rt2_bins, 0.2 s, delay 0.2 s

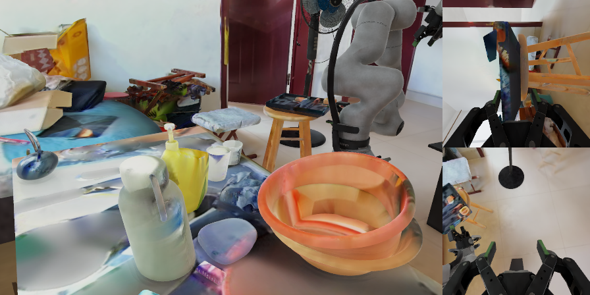R 349 -363 356, 48 0 -88, -3 -100 -1, 91. L 438 62 40, 92 39 -3, -2 -3 -100, 73. Camera -923 1180 564, 85 -35 -39, -37 -93 0

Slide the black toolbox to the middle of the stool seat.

0 128 128 128 128 128 128 0 124 126 128 128 128 127 164
